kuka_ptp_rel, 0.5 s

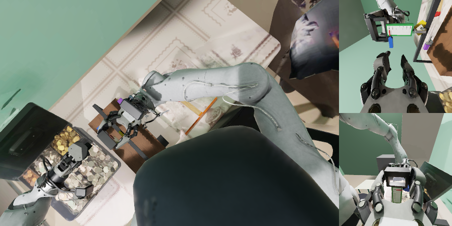R joints -3 -88 -36 -63 -40 -44 -70, 279 184 343, -51 81 28, 85 53 1, 66. L joints 100 -9 -55 -95 103 57 53, 289 278 268, 46 -88 10, 5 -8 -100, 26. Camera 190 20 1054, 15 -5 -99, -32 -95 0

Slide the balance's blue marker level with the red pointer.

R: PTP_REL {A1 1.39, A2 2.72, A3 -0.43, A4 -0.69, A5 -2.48, A6 -1.43, A7 -2.95}
R: GRIP(24.9)
L: GRIP(25.8)
